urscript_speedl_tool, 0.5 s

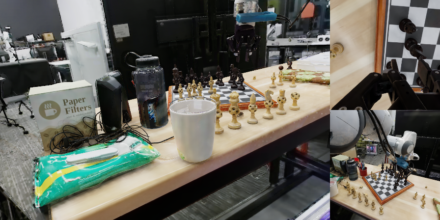R 317 124 933, -3 100 2, -100 -3 -3, 36. Camera 266, -3 33 94, 100 9 0

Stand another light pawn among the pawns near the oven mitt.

speedl(in_tool([0.026, 0.113, -0.004, 0.01, 0.00, 0.00]), a=5)
rq_move(154)
